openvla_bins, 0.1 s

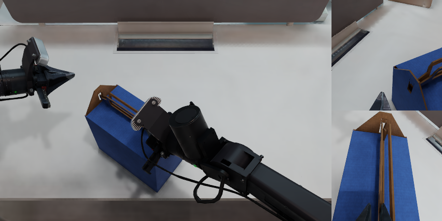R -34 40 697, -58 -21 79, 59 -77 23, 13. L -236 -85 754, 83 -18 52, 46 75 -48, 0. Camera 867, -1 -53 -85

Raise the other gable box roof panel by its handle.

128 127 126 127 128 128 37 128 128 128 128 128 128 0
